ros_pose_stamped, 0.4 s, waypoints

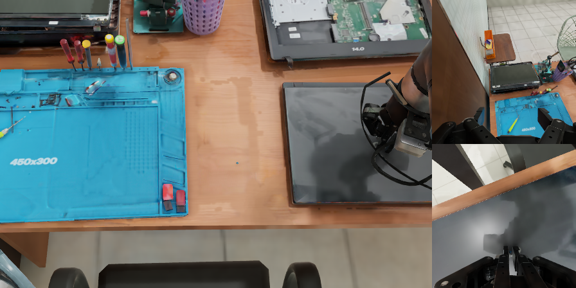R 361 -317 36, 0 0 -100, 38 92 0, 11. L 378 413 459, 55 -4 -83, -12 -99 -3, 88. Camera -11 22 835, 42 -5 -90, -3 -100 4
right_pose: {position: {x: 0.3614, y: -0.3165, z: 0.0361}, orientation: {x: 0.196, y: 0.981, z: 0.001, w: 0.001}}
right_gripper: {position: 0.0106}
left_pose: {position: {x: 0.3785, y: 0.4132, z: 0.4585}, orientation: {x: 0.955, y: -0.062, z: 0.291, w: 0.004}}
left_gripper: {position: 0.0876}

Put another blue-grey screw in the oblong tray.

right_pose: {position: {x: 0.3613, y: -0.3163, z: 0.0345}, orientation: {x: 0.196, y: 0.981, z: 0.001, w: 0.001}}
right_gripper: {position: 0.0094}
